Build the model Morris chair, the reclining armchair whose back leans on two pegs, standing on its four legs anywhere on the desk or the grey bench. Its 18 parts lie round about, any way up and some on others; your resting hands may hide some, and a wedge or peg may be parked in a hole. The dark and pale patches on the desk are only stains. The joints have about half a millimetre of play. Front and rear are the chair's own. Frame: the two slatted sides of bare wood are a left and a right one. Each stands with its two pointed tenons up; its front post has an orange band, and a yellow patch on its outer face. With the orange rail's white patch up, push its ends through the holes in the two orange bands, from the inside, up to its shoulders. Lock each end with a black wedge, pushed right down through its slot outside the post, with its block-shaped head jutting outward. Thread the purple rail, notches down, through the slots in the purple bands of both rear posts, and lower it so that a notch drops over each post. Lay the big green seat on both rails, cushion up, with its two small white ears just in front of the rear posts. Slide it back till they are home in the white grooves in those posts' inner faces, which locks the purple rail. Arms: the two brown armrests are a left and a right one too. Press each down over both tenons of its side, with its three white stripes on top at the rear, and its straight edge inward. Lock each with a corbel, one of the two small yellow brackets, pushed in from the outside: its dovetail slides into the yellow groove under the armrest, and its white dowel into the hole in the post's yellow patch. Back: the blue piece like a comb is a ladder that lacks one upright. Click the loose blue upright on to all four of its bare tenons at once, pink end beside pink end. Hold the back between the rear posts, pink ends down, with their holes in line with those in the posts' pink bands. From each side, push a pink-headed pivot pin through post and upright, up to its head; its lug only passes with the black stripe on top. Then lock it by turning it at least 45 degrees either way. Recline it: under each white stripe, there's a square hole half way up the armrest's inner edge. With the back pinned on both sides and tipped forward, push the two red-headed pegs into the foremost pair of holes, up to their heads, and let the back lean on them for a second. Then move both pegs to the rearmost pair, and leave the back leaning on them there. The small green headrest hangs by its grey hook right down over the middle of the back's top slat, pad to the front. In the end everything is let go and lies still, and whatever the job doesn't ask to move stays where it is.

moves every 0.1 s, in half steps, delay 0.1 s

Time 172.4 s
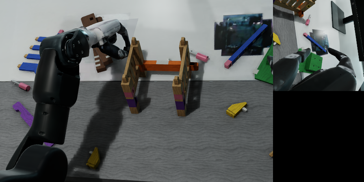C551 R540633371464555576526428564034e569642265 L467661406548588499520490597011e429646325

L504516497
L504516497
L504516497
L502516498
L504516497
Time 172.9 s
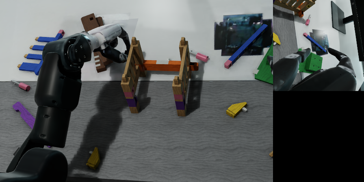C551 R540633371464555576526428564035e569642265 L467664406548588499520490598011e428647324

L502516498
L502516498
L502518498
L502516498
L501514496
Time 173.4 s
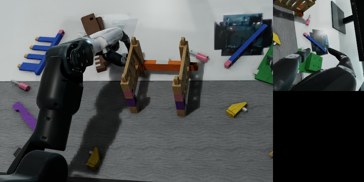C551 R540633371464555576526428564035e569642265 L467667406548588499520490597011e428648323

L501514496
L501512496
L501512496
L501512496
L500500500500500500494
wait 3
L496500501500500498494
L492498501499498496494
L492500501
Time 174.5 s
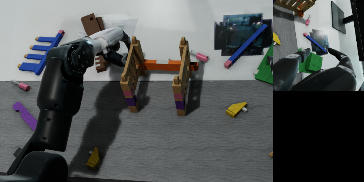C551 R540633371464555576526428564035e569642265 L467668407549587500520489597011e428648323

L494502501499500496494
L496504499496500503494
L498506498495498507494
L502504498501500508494
L504506497507500505494
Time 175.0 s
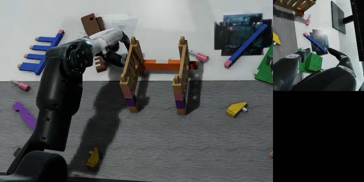C551 R540633371464555576526428564035e569642265 L467668406549587499520490597011e428648323

L498508498504500499494
L492512499497498496494
L494512499
L497512496
L497512496
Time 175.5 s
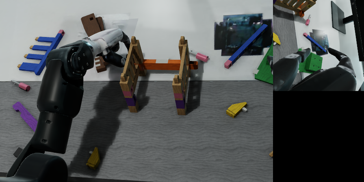C551 R540633371464555576526428564035e569642265 L467668407549587502519487597011e428648322

L497512496
L497512496
L497512496
L497512496
L497512496
L497512496
L497512496
L498506498
L500500498500500500494
L500500500500500500524
L500502500500500500524
L500500500500500500513
hold
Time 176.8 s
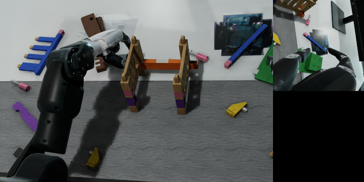C551 R540633371464555576526428564035e569642265 L467669407549587501519488597024e428649322

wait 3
L487484498
L475470498
L466472492504500499500
L465482484506500501500
L460500468506502501496
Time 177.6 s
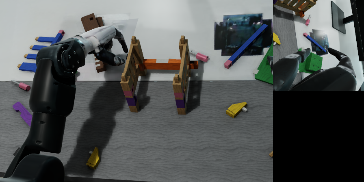C551 R540633371464555576526428564035e569642265 L463664405549587503520486597024e426650322

L457510461507502503500
L447518452507502505500
L446520444507504507500
L458518456505502505500e455532461
L456518457503502508500e449528464
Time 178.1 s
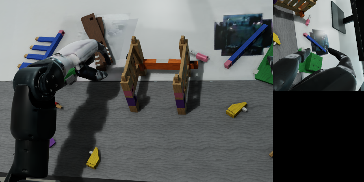C551 R540633371464555576526428564035e569642265 L452664396547588508523479595024e418658313

L447516452506504511500
L445516449506506511500
L444520445502506514500
L442520445502506514500
L444518447504506513500
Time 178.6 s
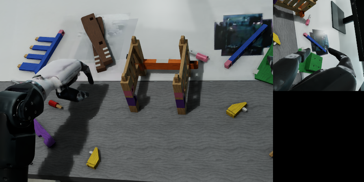C551 R540633371464555576526428564035e569642265 L441667385540591510529477593024e407663304

L444518447503504516500
L444518443499506518500e426506460
L446516446499508516500e421502463
L440516447499506520500
L438516446499506520500
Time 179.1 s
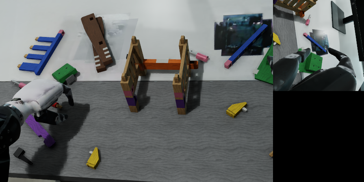C551 R540633371464555576526428564035e569642265 L428669372528595510537479591024e392665294

L444516447499506518500
L442516447497506521500e422486461
L444516445495508521500e416480462
L445514449495508521500
L454514455495506517500
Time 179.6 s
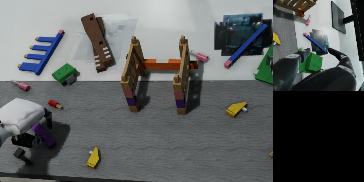C551 R540633371464555576526428564035e569642265 L415672360513599509545486588024e377663285

L463510462496504513500
L470508469496504511500e450478482
L478508475495504509500e452476490
L483506485497502509500
L488502488499502506500
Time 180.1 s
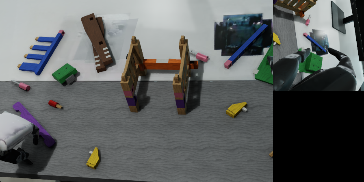C551 R540633371464555576526428564035e569642265 L407674353503600505549494587024e366659280

L490502488
L488504488499502504500e469482495
L488504488499502504500e465478498
L486502488499502506500
L488502488497502507500
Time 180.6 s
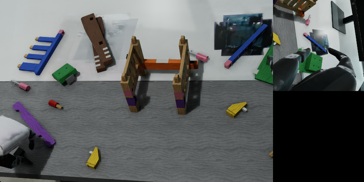C551 R540633371464555576526428564035e569642265 L405674350500600505550496586024e361656279

L492502491
L497502496
hold
hold
L502510498
L502518498
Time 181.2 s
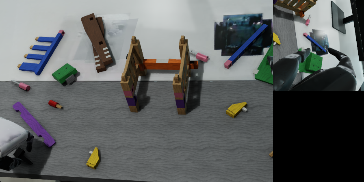C551 R540633371464555576526428564035e569642265 L404675349498600504551498586024e360655279

L502518498
L501516496502500500500
L502516498e490494490
L499516496e489492496
L495514497
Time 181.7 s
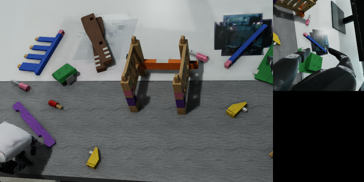C551 R540633371464555576526428564035e569642265 L405678349499600505551497586024e360655276

L496512501
L498510500500500502488
L498508500500500502488
L500504500500500500486
L500502500500500500490
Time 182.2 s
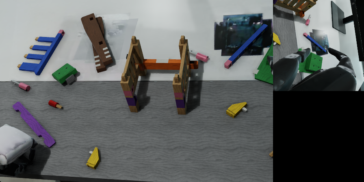C551 R540633371464555576526428564035e569642265 L404681349497600504551497586009e359655276

hold
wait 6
L511478504505502503500
L524454508511504506500
L548446520520510511500
L564452528527512516500
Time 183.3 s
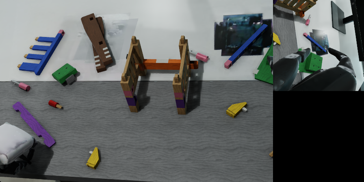C551 R540633371464555576526428564035e569642265 L406677349492599508552497585005e361656278

L573458526529516517500
L577460523527516516500e556524543
L553472515517510507500
L547476514515510507500
L539478516516508511500
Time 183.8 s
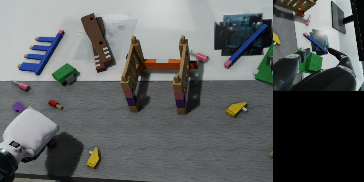C551 R540633371464555576526428564035e569642265 L419669354480594529561488578005e372661286

L543478515514508510500
L532482511511506506500
L526484510509506505500
L522488508509504505500
L518488509509504505500
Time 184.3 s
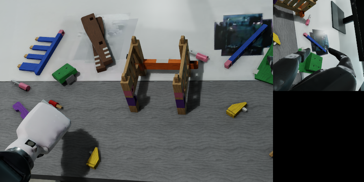C551 R540633371464555576526428564035e569642265 L425665357475588540566486574005e378663290

L517488507507504503500
L516486509507502503500
L518488509507502503500
L517488507507504503500
L511492506
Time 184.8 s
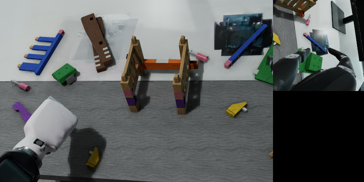C551 R540633371464555576526428564035e569642265 L429663358473585545568484571005e381663291

L505494505
L503494504
L503494504
L503494504
L500496502
hold
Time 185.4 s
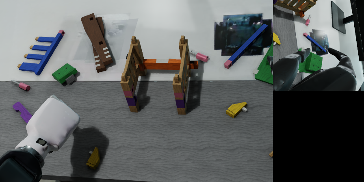C551 R540633371464555576526428564035e569642266 L430663359473584546569484571005e382663292

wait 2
R486496502494494499500 L513492506507502505500
R475490506487488498500 L528484509514506510500
R463478510484482499500 L549478512518510513500
R456472514482478499500e500486547 L558474517521512517500
R454468516481476497492e495486556 L566472519523514516500
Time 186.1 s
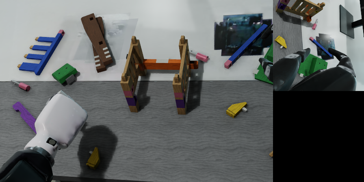C551 R535634371458564565520437575035e571639270 L435659361467576556573483567005e385664295

R450464519482478501492 L568468521525514518500
R447464521480476501500 L568468519526514520500e531486550
R447464521480476501500 L570468518525516518500e528482554
R447464521480474499500e488466575 L569466523526516520500
R445462520480474499500e481468576 L565464523526514520500
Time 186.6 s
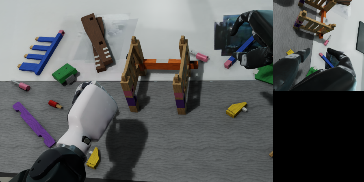C551 R522630374446575539502455589033e570633284 L450651366462555575582483554005e394662305

R439460521482474501500 L567464521528514520500
R437460521482474501500 L567466521528514520500
R438464519480474501500 L567468521526514520500e525462565
R440464518480474501500 L565466521526514520500e524454571
R441464520480474499500 L559462524528512520500
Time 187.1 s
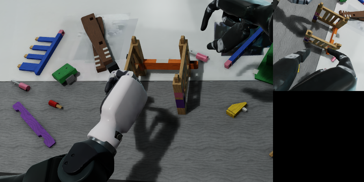C551 R510625378440579510483476595033e566624300 L466644371464530588591488541005e401656316

R439466521480474499500 L555464523525510518500
R438464519478472502500 L547472516520510513500e523458551
R438466517478472502500 L543476513518510511500e519456550
R438466519480476499500 L533478513516508509500
R438468517480476499500 L524484512512504508500
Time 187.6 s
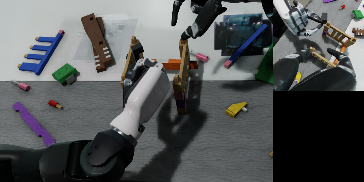C551 R497621381441578478462497593033e557612315 L477636376469508595595493531005e406647328

R455474512490484502500e472442537 L515490506505502505500
R463486506494490501500e488452522 L506496501e504478522
R474500502493492497500 Le501478520
R478500502493492497500 L502496500
R480498499498494498500 L498500502
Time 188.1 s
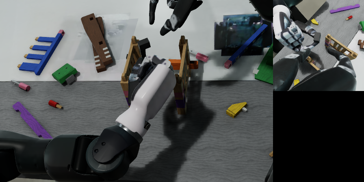C551 R488619382444574463452507588033e550603323 L480635377471504596595495530005e408643332

R481502495e501482504
R487508494e510484498
R495512495
R497508496
R493508495
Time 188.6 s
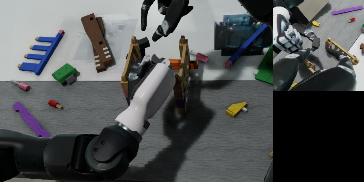C551 R484621381445574461450507586033e549601324 L480635377471504595595495530005e407643332

R491510495
R495510497e506488499
R498506498e506486499 Le499492508
R506502501 Le499492508
R502494502 L502496502
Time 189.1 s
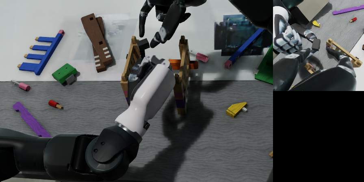C551 R483624380445574461450509586033e550601324 L480635377471504595595495530005e407642333

R500494502
R500494502
R500496500
R500498500
hold
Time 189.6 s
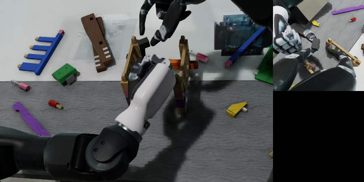C551 R483623380445574461450508586033e551601324 L480635377471504596595495529005e407642333

hold
R500500498503500506500
R501502494508500509500
R502510489508500509500
R502516489505502507500
R498518490
R497520492
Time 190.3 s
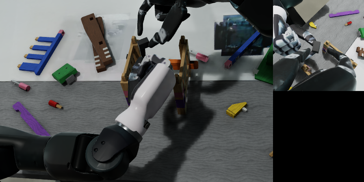C551 R482623379441573466449499586032e553604321 L480635377471504596595495529005e407642333

R495518495
R493516495
R495512497498500498470e502496500
R500510498498500498470e504494499
R502508500498500498491
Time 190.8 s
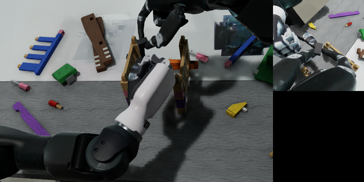C551 R481625378440572466450498586013e553605321 L480635377470504595595495530005e407642333

R502504498500500498491
R502504498500500498491
R504504499
R502504500
R502504498
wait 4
L500498500500500500524
L500498500500500500524
L500500500500500500513
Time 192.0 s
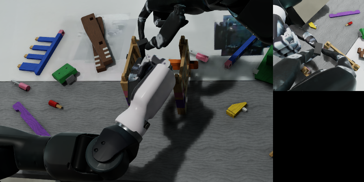C551 R481626378440573466450499586013e554605321 L480635377471504595595495530013e407642333

R498498502
R498496502
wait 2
L500504476495500497500
L500506453491500495500
L484510464485498493500
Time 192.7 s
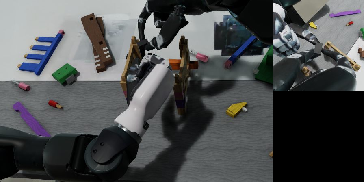C551 R481626378441573466450499586013e554605321 L479634375470505595595494530019e407642333

L469516485480496489500
L462514500480494491500
L462514504485496493500
L466512502486496492518e474518480
L468514501485496494518e478520477
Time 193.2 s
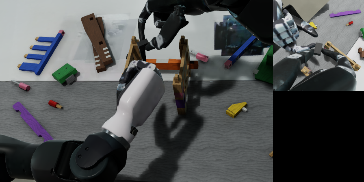C551 R481626378440573466450499586013e554605321 L474636372469519593594491533023e404645330

L470518501483496495509
L466516502483496493500
Re504488501 L460516501480496491500
Re504486501 L454518502480494489500
R529504503500502500491 L442520504475492486500
